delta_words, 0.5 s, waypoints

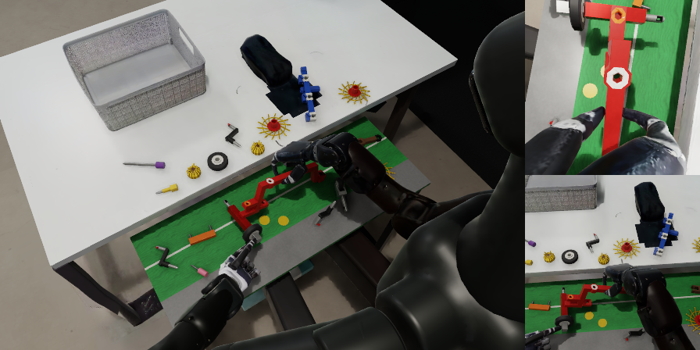R 45 878 555, -29 92 -26, -66 1 75, 16, tips 1 92 166, -1 129 182, -14 93 121, -32 100 124, -51 106 119. L -25 915 401, 57 0 82, -31 92 22, 19, tips -4 103 162, -4 146 168, 12 111 112, 28 109 113, 48 110 110. Camera 882, 0 84 55, 100 0 0

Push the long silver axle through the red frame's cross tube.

R right 3 down 2 away 3 tipaway 0 close 16t500500500i500499500 L right 2 up 43 near 8 tipaway 26 cw 14 tipleft 16 open 14t500497501i500502500
